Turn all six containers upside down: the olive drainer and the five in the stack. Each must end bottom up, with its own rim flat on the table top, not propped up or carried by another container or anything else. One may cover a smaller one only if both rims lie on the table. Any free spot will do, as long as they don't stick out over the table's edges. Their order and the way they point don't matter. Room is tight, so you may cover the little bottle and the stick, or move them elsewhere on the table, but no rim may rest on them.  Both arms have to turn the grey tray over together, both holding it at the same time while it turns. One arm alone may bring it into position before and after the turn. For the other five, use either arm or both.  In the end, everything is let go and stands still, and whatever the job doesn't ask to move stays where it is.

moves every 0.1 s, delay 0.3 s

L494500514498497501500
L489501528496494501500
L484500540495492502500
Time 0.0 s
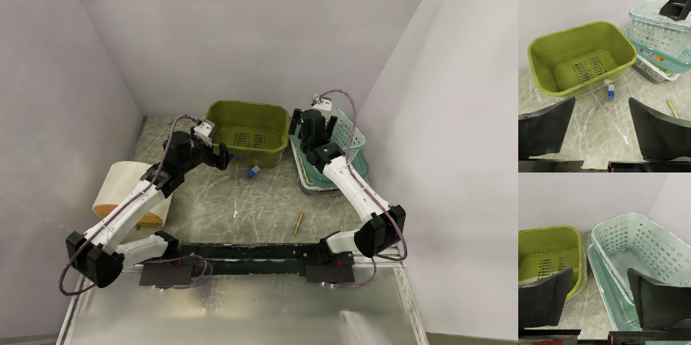C558 R553658406522528593597502477090 L474663381559526577580494441089

L482493545496491501500
L483486543498492500500
L484484541498493499500
L483486542498493500487
L482490542497493500487
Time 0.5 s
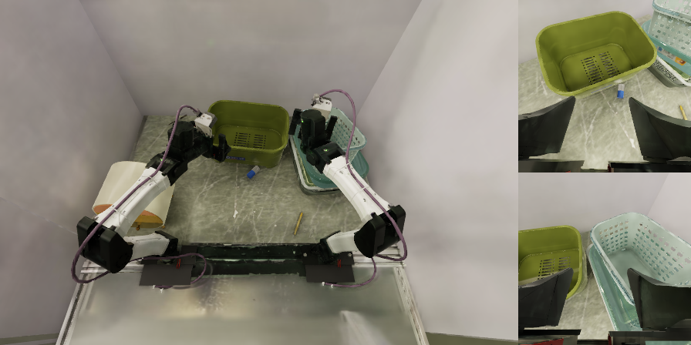C558 R553658406522528593597502477090 L469668393550535580586493449089

L482492541496493500491
L481493541496493500489
L480493541496493500489
L480494541497492500492
L479496540497492500488
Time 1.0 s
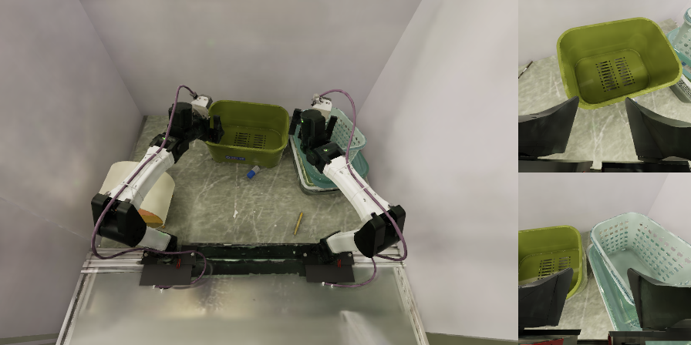C558 R553658406522528593597502477090 L463668410540540582591492460076

L478498540496491500488
L477498541496491500491
L475501541496490501495
L475505539495489501500
L476508535495489501500
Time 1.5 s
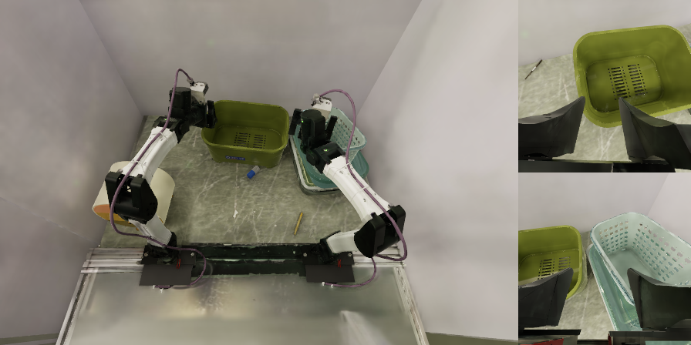C558 R553658406522528593597502477090 L456670426532547583595490469055

L481505525497491501500
L485507517497493501500
L489507511498493501500
L491505512499494501500
L491505512499494501500
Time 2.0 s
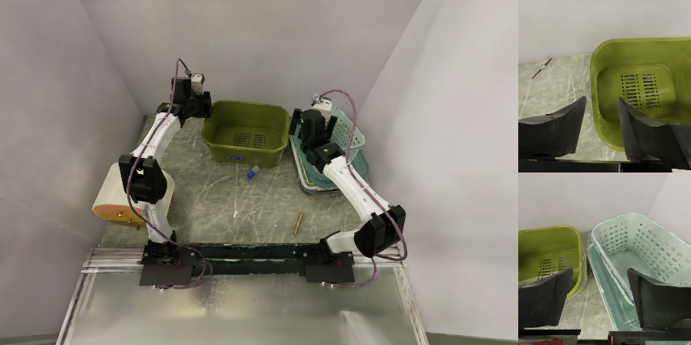C558 R553658406522528593597502477090 L450675439523552582597490479051

L492503511499495500500
L493499510500495500500
L493498509501496500500
L493497509501496500500
L494498509501496500500
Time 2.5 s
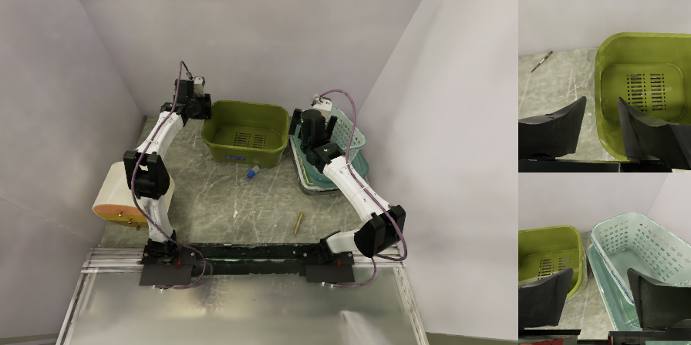C558 R553658406522528593597502477090 L448682442518558580598490485051

L494497509501496500500
L494495508502497500500
L494492507502497500500
L495490506503498500500
L495489506503498500500
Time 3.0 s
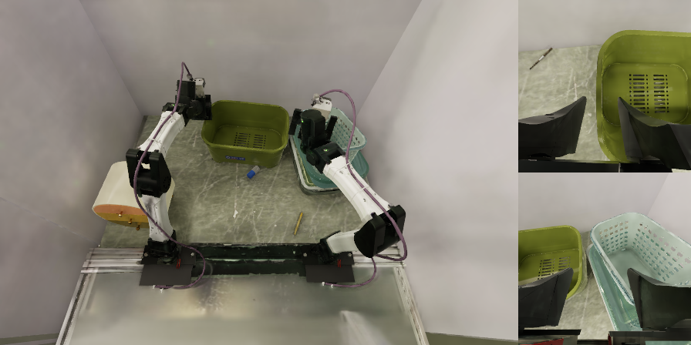C558 R553658406522528593597502477090 L448685443516560579599490487051

L495490506503498500500
L495490506503498500500
L495490506503498500500
L495490506503498500500
L495490506503498500500
L496490505502498500500
L496493504
L497498502
L498502499
L498504499
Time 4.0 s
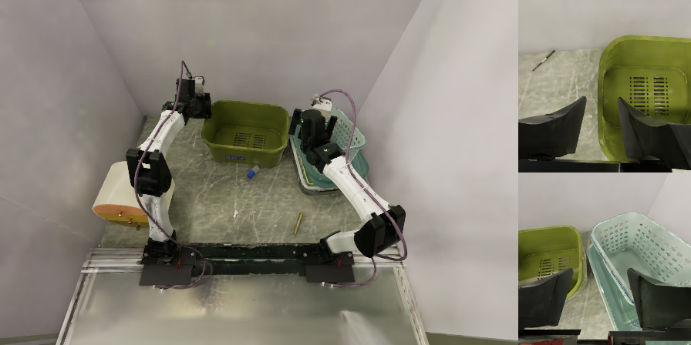C558 R553658406522528593597502477090 L447683445515558580599491489051

L498503499
L498503499
L498503499
L498503499
L499503499
L499503499
L499502499
L499503499
L499503499
L499503499
L499502499
L499511500
L499519500
L499528500
L499534500
L500530501
L500523503503500500500
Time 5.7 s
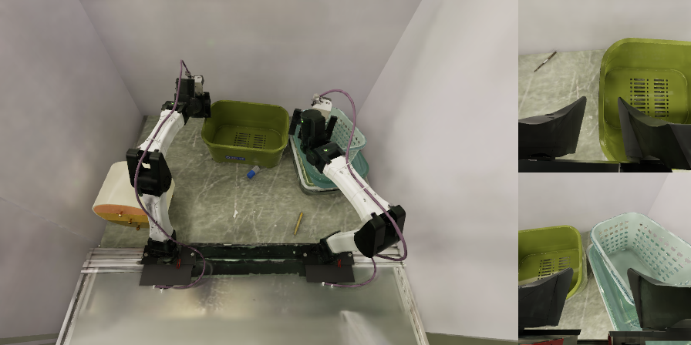C558 R553658406522528593597502477090 L447684445514558580599491489051

L500516504504500499500
L500514504504500500500
L501511503503500500500
L501510503
L501512501
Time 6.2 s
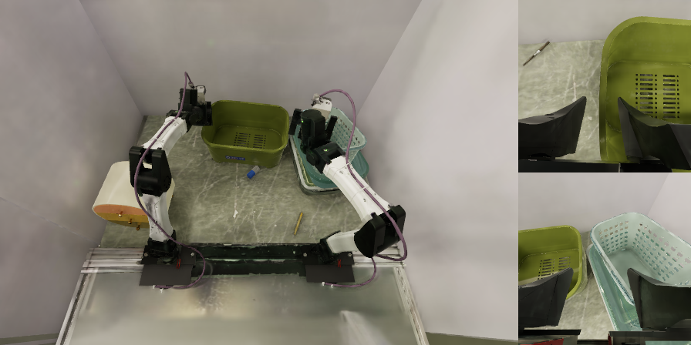C558 R553658406522528593597502477090 L446695444514560579599491490051

L501514500
L501516499
L501514500
L501512500
L501509500
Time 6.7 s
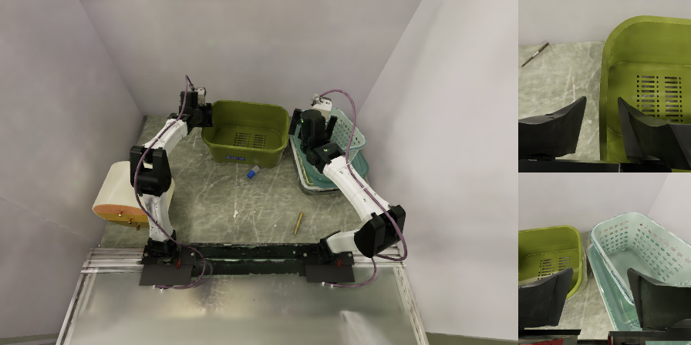C558 R553658406522528593597502477090 L447697445514558580599491490051

L501509499
L501509498
L501509498
L501510498
L501509498
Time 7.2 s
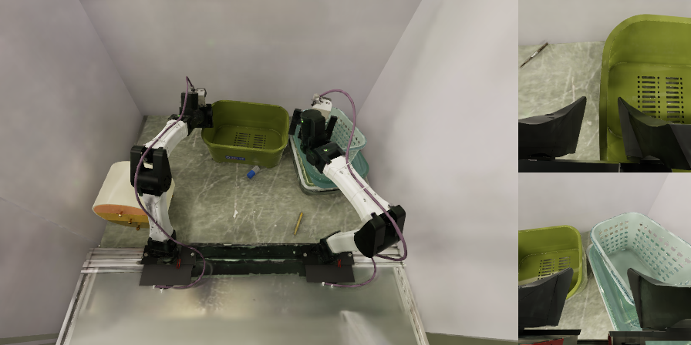C558 R553658406522528593597502477090 L447698445514558581599491490051

L501509498
L501510498
L501510498
L501510498
L501510498
L501510497
L501508498
L501504499
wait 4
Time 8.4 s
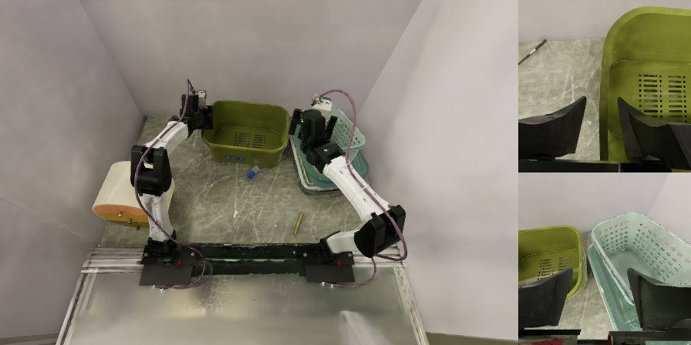C558 R553658406522528593597502477090 L446700445514558580599491490051

L501501500500500500460
L501501499500500500460
L501500499500500500462
L501500499500501500488
L501501499500501500491
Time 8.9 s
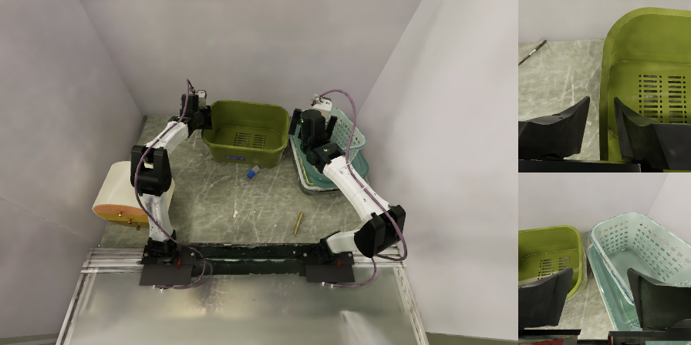C558 R553658406522528593597502477090 L447700445514558580599491490026

L501501499500501500491
L501501499500501500491
L501477498
L501453498
L497430493504499506491
L494411490509498511491
L496426491510498509491
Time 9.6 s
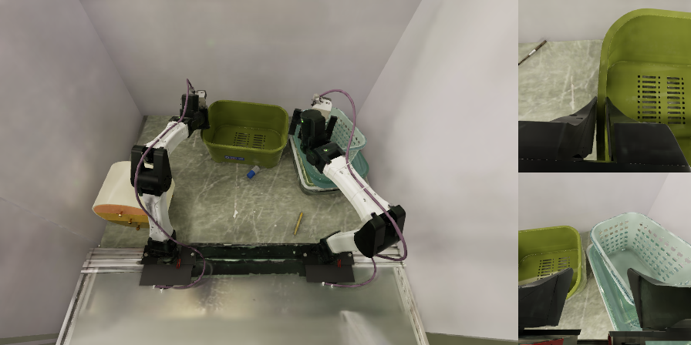C558 R553658406522528593597502477090 L447700445514558580599490490010

L492415483513498511491
L494424485513499508491
L489408481516499511491
L491416487516499508491
L494425491515500505491
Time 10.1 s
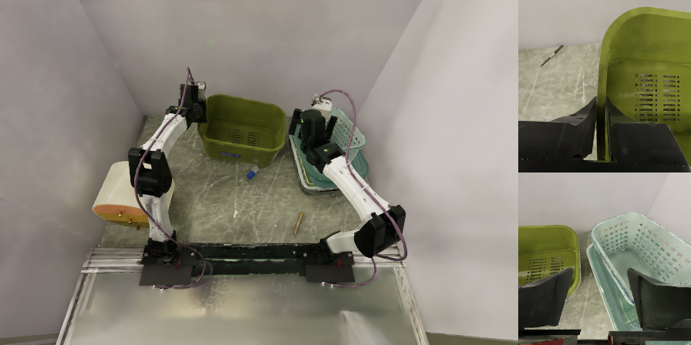C558 R553658406522528593597502477090 L444688443505560580600501493010

L491414485518499508491
L494423487516500506491
L496426489516500504491
L491411483519500508491
L492419486518500505491
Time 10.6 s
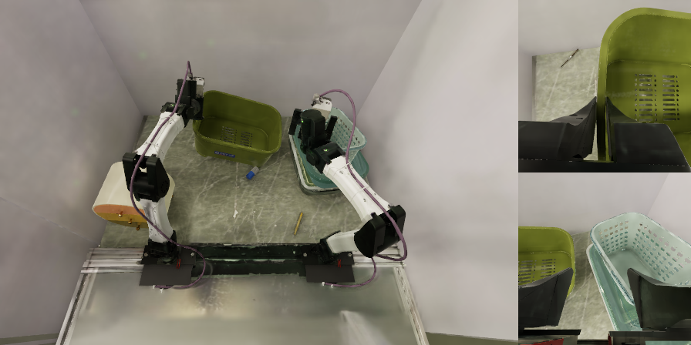C558 R553658406522528593597502477090 L441679439498558581599512494010

L495424488517500504491
L489411482519499508491
L492419485518499506491
L494424486518499504491
L488412479520499508491
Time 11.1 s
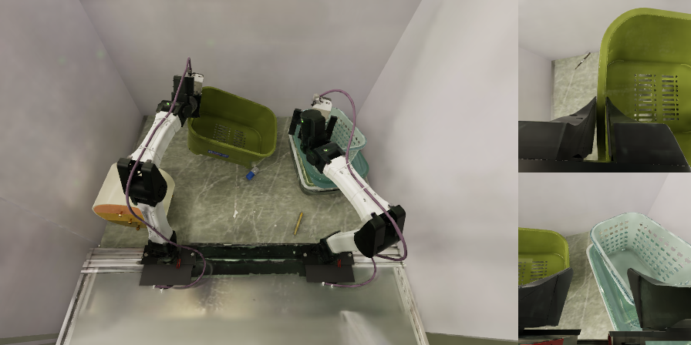C558 R553658406522528593597502477090 L438670436493555583597523494010

L490419482519499505491
L493424484518499503491
L488415480519499508491
L492422483519499506491
L494426485518499504491
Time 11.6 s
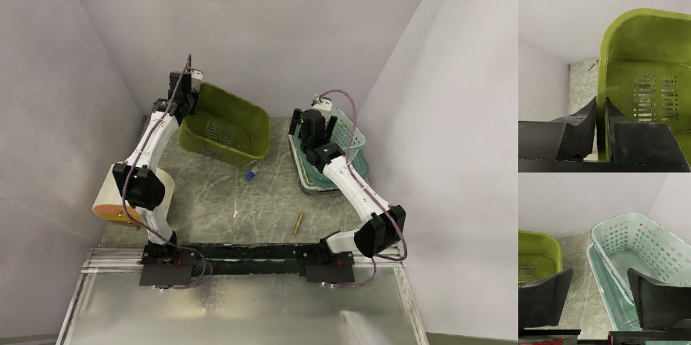C558 R553658406522528593597502477090 L434662432487550586594534494010

L488416478520499509491
L490422481519499506491
L492426483519499504491
L487420481520498509491
L490425484519498506491
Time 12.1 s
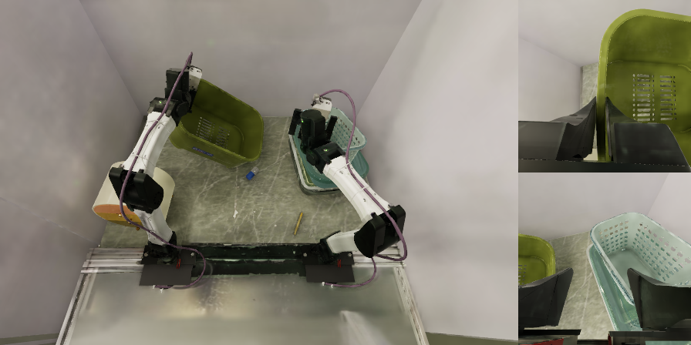C558 R553658406522528593597502477090 L431655430482546587590544495010

L493428485519499504491
L487420482520498509491
L490425483520498506491
L491427484520498504491
L487422484520498509491
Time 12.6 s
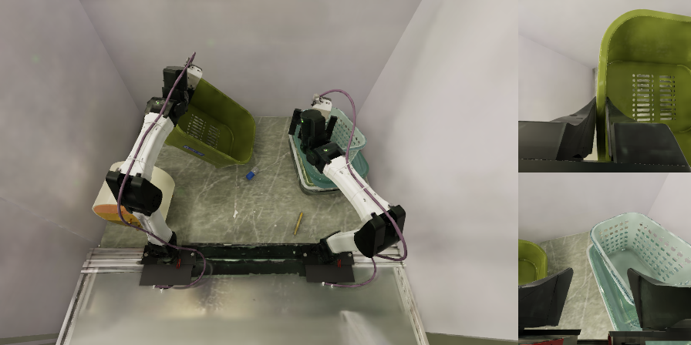C558 R553658406522528593597502477090 L428649428477542588584554496010

L491425486520498506491
L493427486520498504491
L488422485521497509491
L491425486521498506491
L493428486521499504491
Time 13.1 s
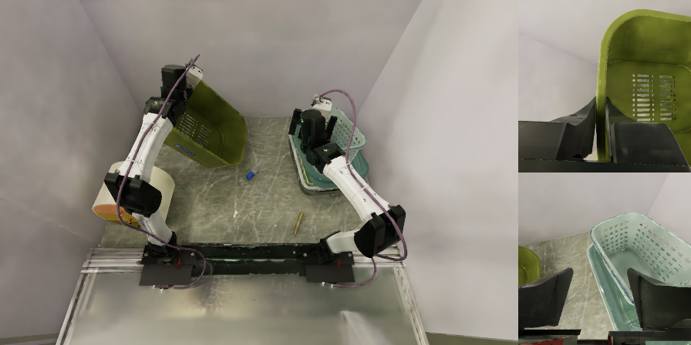C558 R553658406522528593597502477090 L426646427473539588577564495010

L489425487521497508491
L491427487521498506491
L492429486521498504491
L488428487520497509491
L485428489519496515491
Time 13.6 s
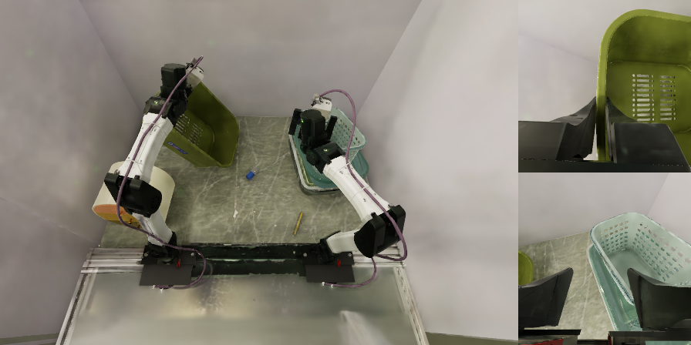C558 R553658406522528593597502477090 L424643427469535588569572495010

L486430489519496513491
L484433491518495516491
L484439494516494519491
L483444497513493523491
L482449500511492526491
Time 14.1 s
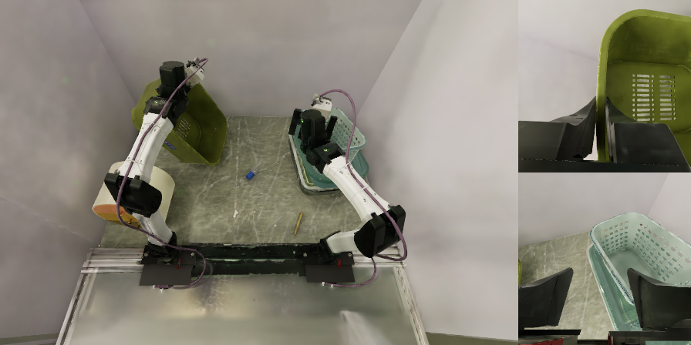C558 R553658406522528593597502477090 L421636428464527589556583498010

L483454502509492528491
L485461505507491529491
L487466506505491529491
L488470504504490529491
L488471502504490529491
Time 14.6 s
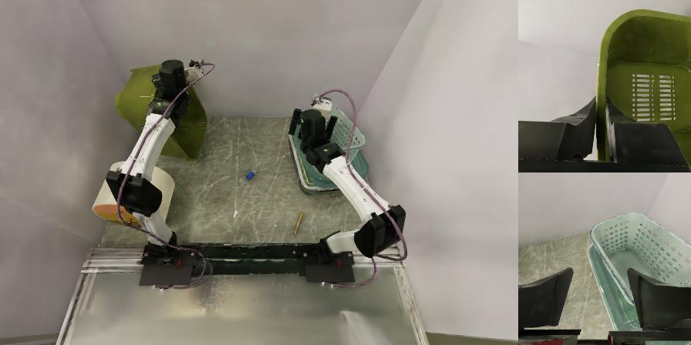C558 R553658406522528593597502477090 L417630431455513588531595501010

L490468496506492522491
L492469494507493517491
L493469491508494513491
L493471490508495511491
L495476491507495511491
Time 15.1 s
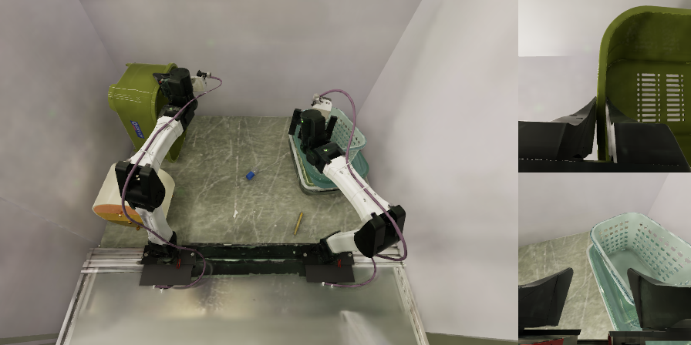C558 R553658406522528593597502477090 L415633436447504585500600496010

L496478493506496510491
L496479493505496510491
L497478494505497509491
L498477493505498507491
L498474493506499506491
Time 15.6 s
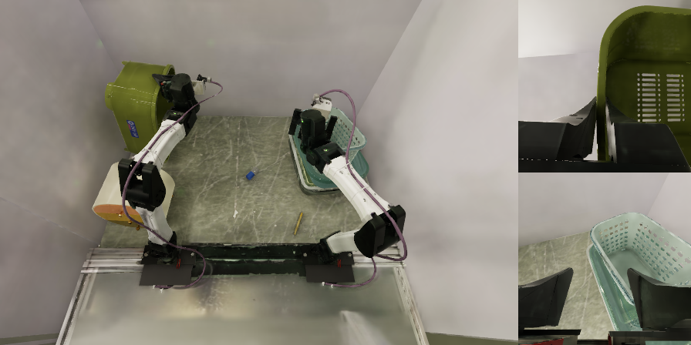C558 R553658406522528593597502477090 L414634436443497582490599496010

L498474493506499505491
L499474494505500504491
L499475494505500503491
L499476494505500503491
L499476494505500503491
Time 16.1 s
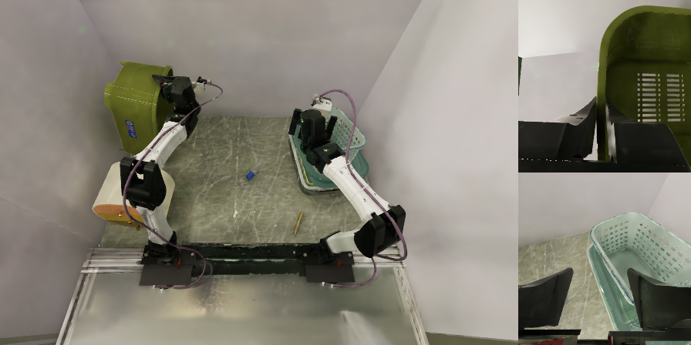C558 R553658406522528593597502477090 L413635436442495581485599496010

L499476494505500503491
L499476494504500503491
L499476494504500503491
L499477495504500503491
L499478495504500502491
L499478495505500502491
L499478495505500502491
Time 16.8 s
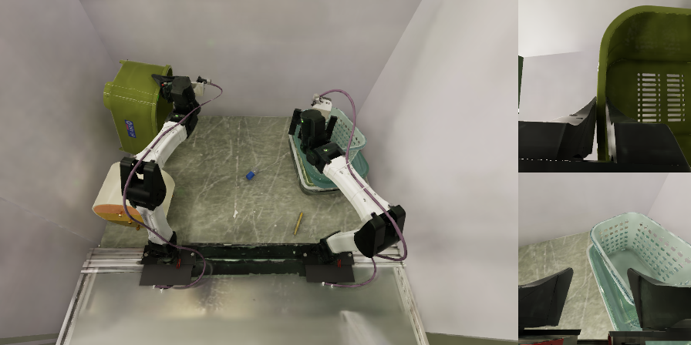C558 R553658406522528593597502477090 L413634436441494581484599496010

L499478495505500502491
L499479495504500502491
L499480495504500502491
L499480495504501502491
L500480495504501502491
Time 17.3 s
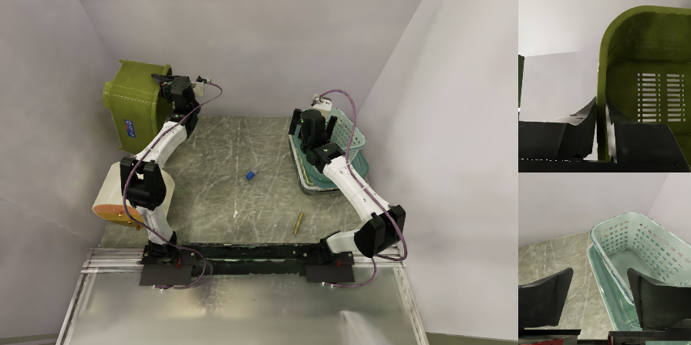C558 R553658406522528593597502477090 L413634435441493581484599496010

L500480495504501502491
L500480495504501502491
L500480496504501502491
L500480495504501502491
L499481496504501501491
L500482496504501501491
L500482496503501501491
L499482496503501501491
L501497496504500501491
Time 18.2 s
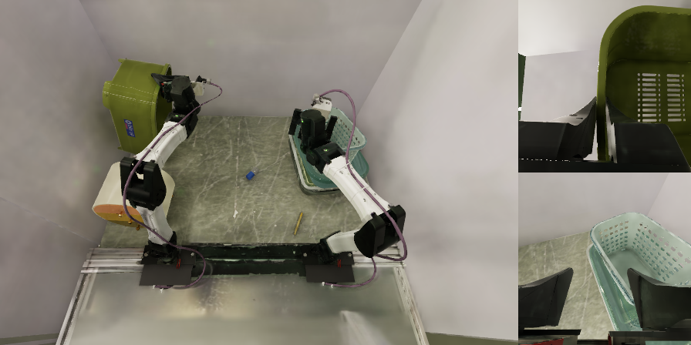C558 R553658406522528593597502477090 L413633435441493580483599497010

L502512496504500501491
L503520496503499501491
L503524496
L502519497504499501491
L507516498505500500491
L514520500504501499491
L529524502502501498506
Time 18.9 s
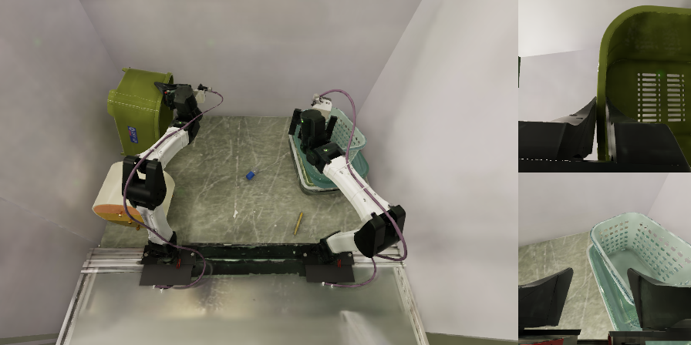C558 R553658406522528593597502477090 L413642435440493580482598496010

L541527505500502497500
L539527507498502496500
L541529507497502496508
L538528506497500495500
L531524505498499495500
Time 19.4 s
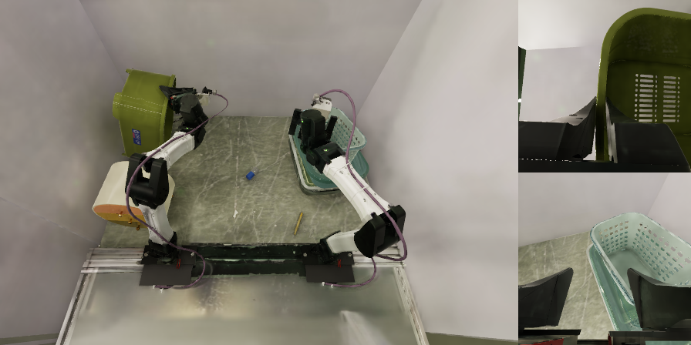C558 R553658406522528593597502477090 L419645433440487579481598502011

L529525504498498495514
L529525503499498495500
L529524503499498495496
L522517503500499496488
L517516502499498496500
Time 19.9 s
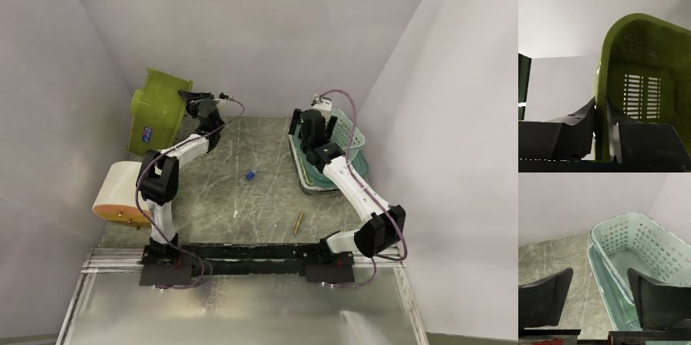C558 R553658406522528593597502477090 L433651434441489580483599501018

L514518502499498495500
L516519502500498494500
L515520502500498494500
L516521501500499494514
L515520502501499494500
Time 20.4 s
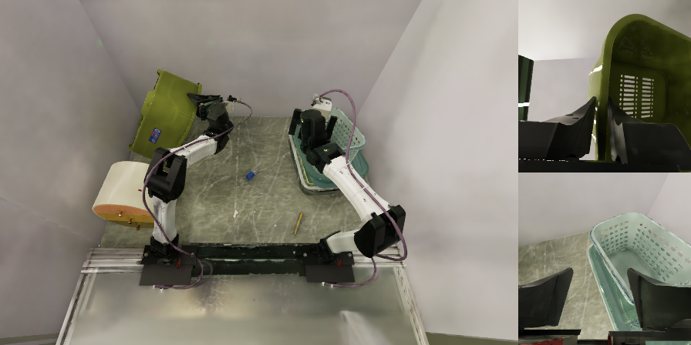C558 R553658406522528593597502477090 L440654435441490580483598500017

L514519502501499494496
L512515503500500495487
L510512503500500496490
L508512503500500496494
L505512503500499496494
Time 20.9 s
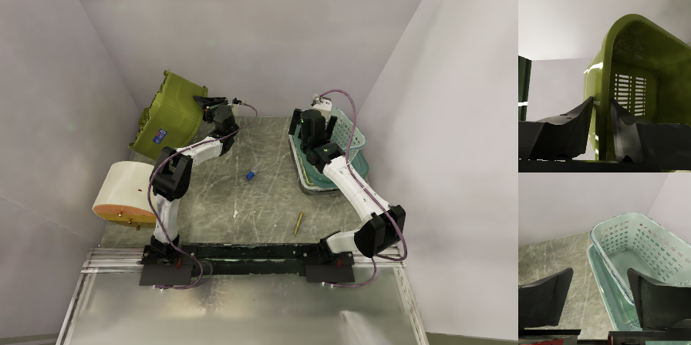C558 R553658406522528593597502477090 L444658435441491580485599500026

L504512503500499496494
L504512503500499496504
L504512503500499496500
L504512503500500496500
L504511503500500496500
L504512503500500496500
L504512503500500496500
L504512503500500496500
L504511503500500496500
L504512503500500496500
L504511502500500496500
L504511502500500496500
L504511502500500496500
L504511502500500496500
L504511502500500496500
L504511502500500496500
L504511502500500496500
L503511502501500496500
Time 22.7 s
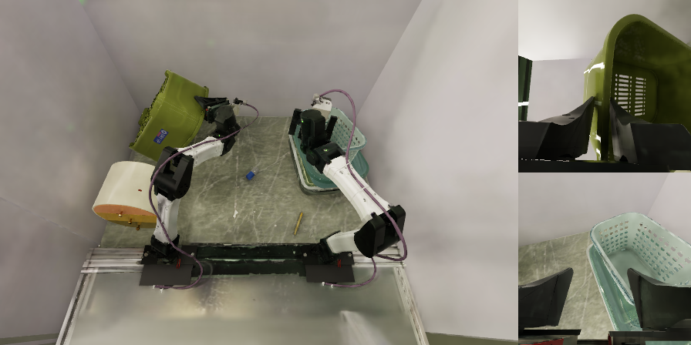C558 R553658406522528593597502477090 L445658435440491580484599500022

L503510502501500496500
L502510501501501496500
L502510501501501496500
L502509501502501496500
L501509501502501496500
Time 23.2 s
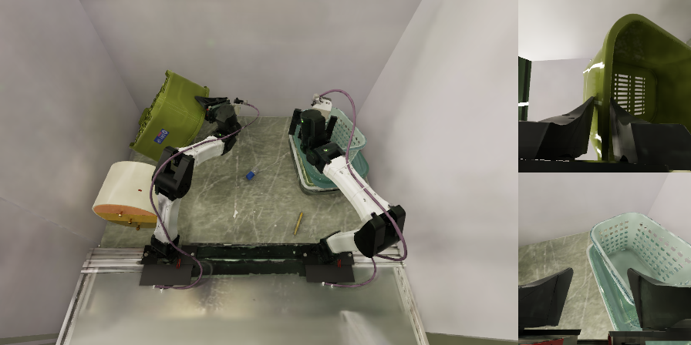C558 R553658406522528593597502477090 L446658435440492579485599499023

L514515501502502493514
L526521501502503490514
L535526502500504489531
L538523502499504491521
L534520501499504491534
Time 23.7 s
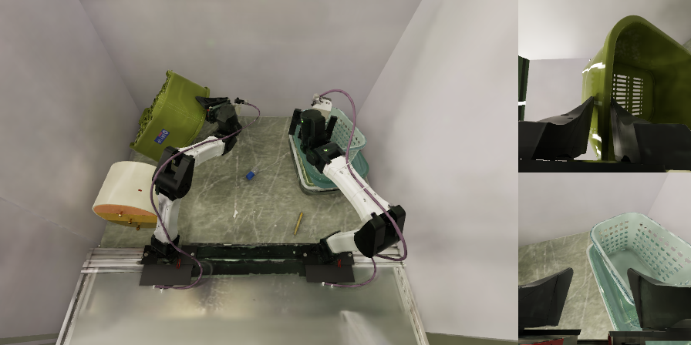C558 R553658406522528593597502477090 L448660435440493579489599501030

L531519501499504491521
L526524502499504490524
L524528503499504490511
L516520503500503492507
L515523502500504493500
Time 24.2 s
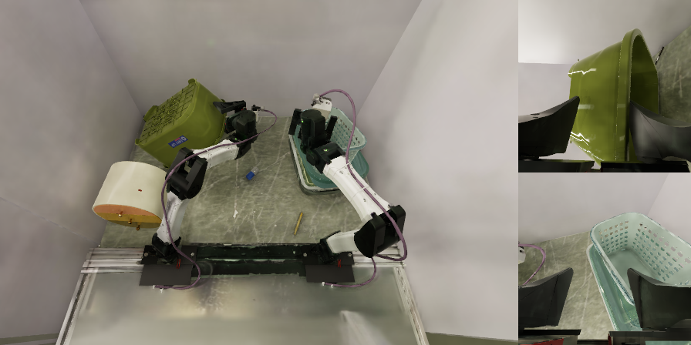C558 R553658406522528593597502477090 L464672435445501583503600501077

L517524502501504492500
L514518502501504493500
L517522503501505492500
L519526504502505491500
L516520505503505491500
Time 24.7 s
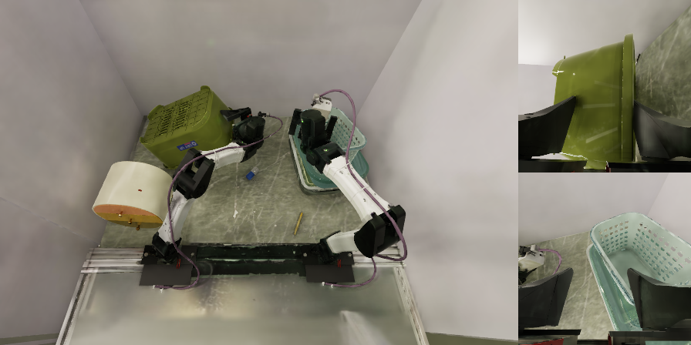C558 R553658406522528593597502477090 L471684435448507585513599500086

L517521506502504493500
L516520506502503495500
L518519506502502496500
L518521505502501497500
L515517504503500498500
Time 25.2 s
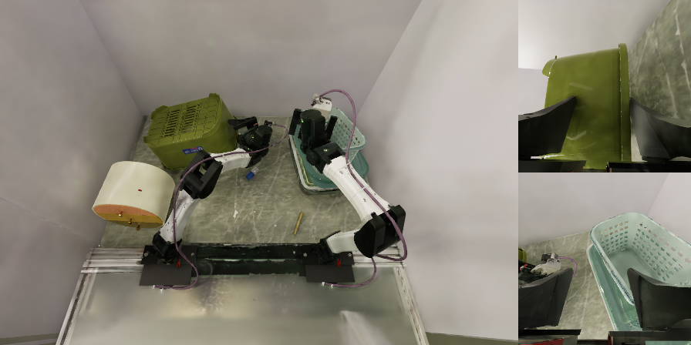C558 R553658406522528593597502477090 L479697435452511587520598499087

L513513503503500498500
L511507502503499498500
L509502503504499497500
L509500503505499497500
L509501502504499498500
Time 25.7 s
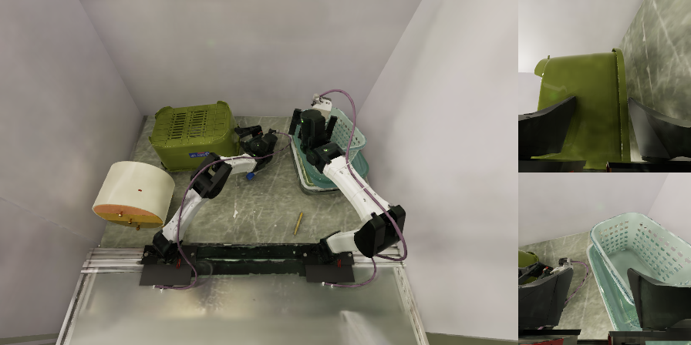C558 R553658406522528593597502477090 L485711436454513588521598496086

L507500502504499499500
L505499501504499499500
L493493501504499499500
L482491502503499500500
L467492501
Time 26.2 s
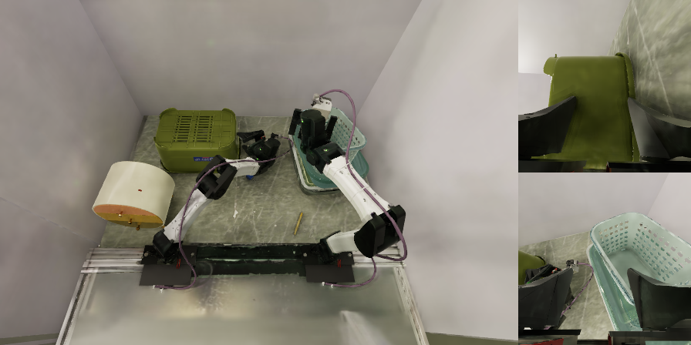C558 R553658406522528593597502477090 L488718436454513588523597497086

L456491500
L456486503
L448486506499498503505
L446486508500498503505
L454487505499500503500
